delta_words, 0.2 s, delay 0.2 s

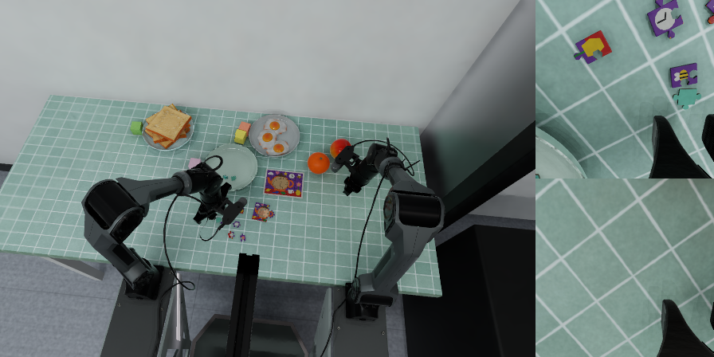R 285 941 472, -11 99 10, 66 0 75, 29. L -142 945 377, -1 100 1, -60 1 -80, 28. Camera 979, 2 89 46, 100 -2 0

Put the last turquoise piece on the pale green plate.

R right 0 open 1 L right 1 down 7 near 3 tipnear 1 ccw 1 open 1
